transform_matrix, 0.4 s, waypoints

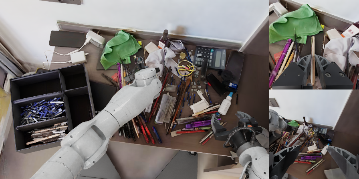R 353 -304 236, 78 23 -59, 27 -96 -2, 79. L 574 22 25, 54 17 -82, 39 -92 6, 9. Camera 104 -18 1148, 32 4 -95, 13 -99 0
right matrix: 0.568 0.269 0.777 0.353 0.142 -0.963 0.230 -0.304 0.810 -0.020 -0.586 0.236; gripper: 0.079
left matrix: 0.744 0.389 0.543 0.574 0.353 -0.919 0.175 0.022 0.567 0.062 -0.821 0.025; gripper: 0.009

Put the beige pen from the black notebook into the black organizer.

left matrix: 0.746 0.389 0.540 0.567 0.357 -0.919 0.169 0.029 0.562 0.067 -0.824 0.109; gripper: 0.000
